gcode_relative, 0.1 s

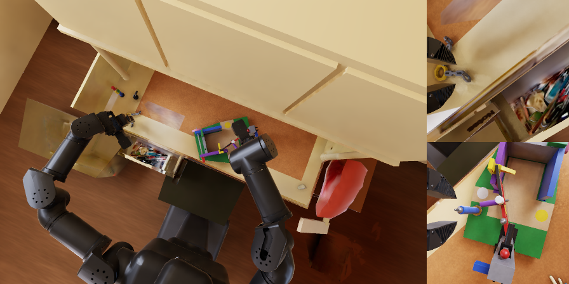R 520 -68 189, 0 0 -100, 75 -66 0, 33. L 462 541 44, 23 10 -97, -77 63 -12, 28. Camera 413 46 1126, 11 4 -99, 38 -93 0

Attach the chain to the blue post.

T1 G91 G1 X0.0 Y0.0 Z0.0 A0.0 B0.0 C0.0 S33.8
T2 G91 G1 X0.7 Y-0.1 Z-2.5 A0.0 B0.0 C0.0 S27.8
